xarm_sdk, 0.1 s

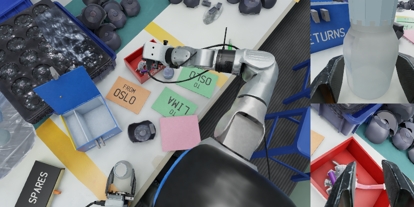R 346 -271 102, 86 12 -50, 37 -82 44, 29. L 177 79 37, 50 -87 -3, -87 -50 0, 55. Camera 102 10 690, 18 -25 -95, -82 -57 0
right.set_servo_cartesian([345.7, -270.7, 102.0, 138.4, -48.2, 58.1])
right.set_gripper_position(298)
left.set_servo_cartesian([177.0, 79.2, 37.5, -174.0, -88.4, -66.1])
left.set_gripper_position(567)

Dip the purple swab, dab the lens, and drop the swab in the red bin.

right.set_servo_cartesian([345.1, -271.0, 118.6, 138.9, -48.6, 57.2])
right.set_gripper_position(583)
left.set_servo_cartesian([177.0, 79.3, 37.5, -174.1, -88.3, -65.9])
left.set_gripper_position(412)
